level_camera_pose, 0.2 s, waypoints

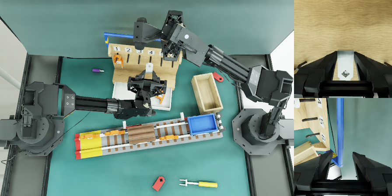R 95 693 461, 6 86 51, 9 -51 86, 34. L 21 874 416, 10 46 88, -99 1 11, 27. Camera 1035, 1 94 33, 100 -1 0
R524673365506586551509449586034 L505719354510546588401501511027

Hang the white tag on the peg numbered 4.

L505719354509546588401500510000
